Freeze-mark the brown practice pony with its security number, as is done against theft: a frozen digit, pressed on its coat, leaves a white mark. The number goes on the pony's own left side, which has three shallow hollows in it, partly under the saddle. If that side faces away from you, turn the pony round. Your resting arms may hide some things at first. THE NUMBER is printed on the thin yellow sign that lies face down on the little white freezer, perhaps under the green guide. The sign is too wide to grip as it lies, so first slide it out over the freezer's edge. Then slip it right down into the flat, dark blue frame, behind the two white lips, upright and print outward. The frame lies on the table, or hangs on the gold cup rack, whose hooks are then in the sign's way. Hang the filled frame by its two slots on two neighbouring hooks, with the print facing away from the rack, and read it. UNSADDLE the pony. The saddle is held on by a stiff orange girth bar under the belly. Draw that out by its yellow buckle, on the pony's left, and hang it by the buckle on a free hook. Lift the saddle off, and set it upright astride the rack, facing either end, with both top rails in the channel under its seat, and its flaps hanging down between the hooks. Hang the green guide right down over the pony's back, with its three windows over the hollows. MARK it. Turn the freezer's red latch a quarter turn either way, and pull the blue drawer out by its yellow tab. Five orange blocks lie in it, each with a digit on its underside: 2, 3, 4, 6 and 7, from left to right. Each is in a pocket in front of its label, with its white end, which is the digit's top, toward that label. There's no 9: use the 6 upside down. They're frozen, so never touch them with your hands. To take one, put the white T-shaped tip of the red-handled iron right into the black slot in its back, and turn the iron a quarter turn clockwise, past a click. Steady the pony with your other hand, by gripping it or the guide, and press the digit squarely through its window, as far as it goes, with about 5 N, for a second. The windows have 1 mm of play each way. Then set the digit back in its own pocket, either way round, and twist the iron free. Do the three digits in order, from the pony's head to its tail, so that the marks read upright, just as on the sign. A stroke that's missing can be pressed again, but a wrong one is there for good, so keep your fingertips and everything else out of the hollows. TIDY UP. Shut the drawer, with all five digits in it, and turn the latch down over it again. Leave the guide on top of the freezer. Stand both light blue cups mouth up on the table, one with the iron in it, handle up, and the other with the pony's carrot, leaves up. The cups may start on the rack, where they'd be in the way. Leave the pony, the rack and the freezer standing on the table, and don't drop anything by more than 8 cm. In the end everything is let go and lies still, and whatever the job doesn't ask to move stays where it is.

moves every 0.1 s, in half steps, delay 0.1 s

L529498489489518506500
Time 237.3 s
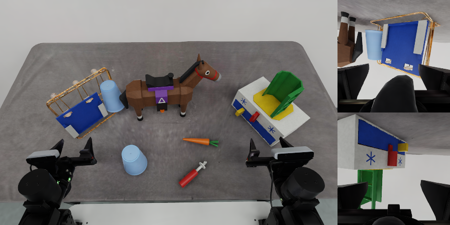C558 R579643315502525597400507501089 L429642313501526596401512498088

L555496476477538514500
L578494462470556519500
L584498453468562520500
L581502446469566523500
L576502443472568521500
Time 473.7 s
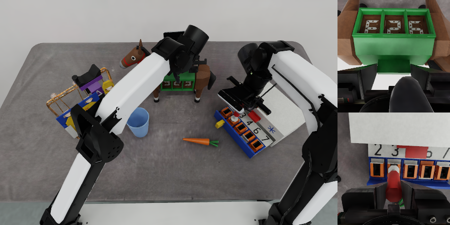C558 R561647342500600502558502418022 L510625377499572569400500499076

R500504500 L498510498
R500504500
R500504500 L500492500
R500504500 L500494500
R500504500 L499482486
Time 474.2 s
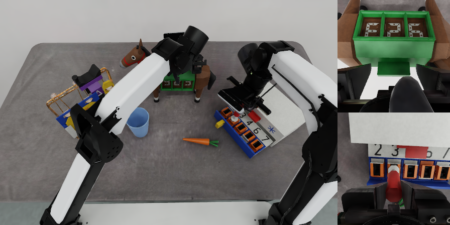C558 R561647342500600502558502418022 L510626377499573568400499500080

R500504500 L500468469
R500488500498502500490 L499460459
R500474500498504500490 L499466461
R502456500500506500490 L460488454493494507500
R502444498502508500490 L421506443485490514500
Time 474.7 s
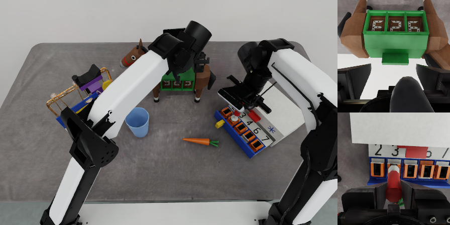C558 R561644343500600502557501418022 L508619369500574567400499501080

R523432476505516505490 L391508431484490511492
R545422456508526510490 L379508427486490508492
R573418436512538510490 L382512425490494500490
R587428425515546509490 L390516424493498495494
R601444417514552501490 L392520425498504489492
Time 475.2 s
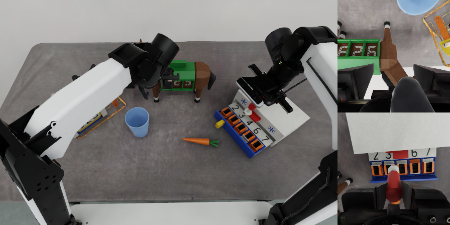C558 R571629337496599511542512410022 L483621353492581558400494495069

R607456418513556496490 L394522423501506486495
R614472424508560487490 L396526424510508481493
R620480427505564483490 L400530424514508480495
R627486430504568480490 L402530427524508480492
R629488433504570478490 L402528427532508482495
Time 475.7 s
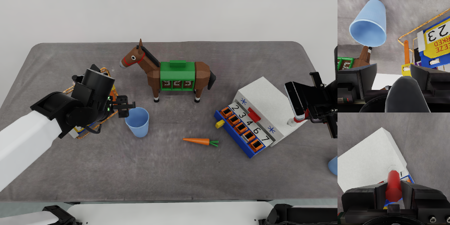C558 R599620320511597519499520402022 L456628333503579561400506498058

R628490434504572476490 L399528430542502492492
R628490434504574476490 L399528432549498499495
R622498437506570481490 L401528441549490511493
R615508440505566485490 L406528446545484519495
R588516453502552490490 L424524461535482521495
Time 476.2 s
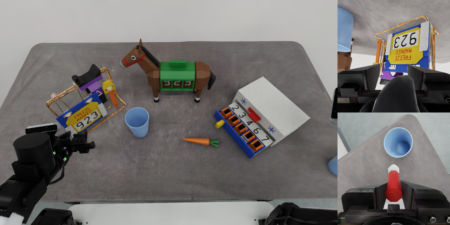C558 R630620305534594508451525416022 L430636315500554584401509494047

R567520466501540494490 L442520471523484521500
R534512480500522498490 L472508487512492512500
R514500490502510498490 L491502496505500505500
R501494496
R498494498
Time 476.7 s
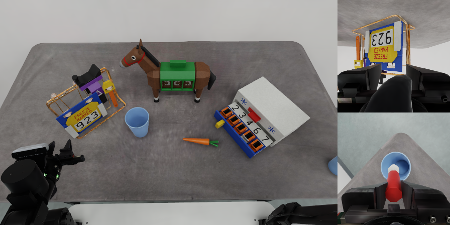C558 R641624300537593500436526428022 L420639310487542590401500485043

R498494498 L504502501
R498494498
R498496498
hold
hold
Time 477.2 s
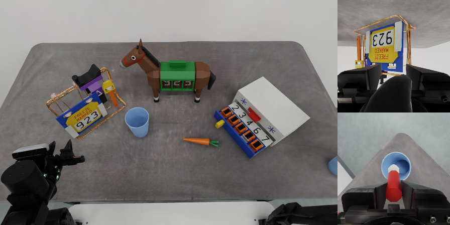C558 R641624299538593501435527429022 L420639310487541590401500486043

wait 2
R512522500499500506490
R522544500500500512490
R528564503501498516490
R526570505501496518490
R521566506501496516490
